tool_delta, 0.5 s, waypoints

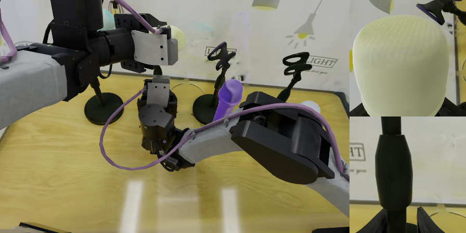R -24 479 428, 4 1 100, 100 0 -4, 28. L -17 298 402, 69 30 66, 6 88 -47, 48. Camera 561, 3 83 56, 100 -4 0

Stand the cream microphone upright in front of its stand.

R499497500502500500474 L499500501500499499499
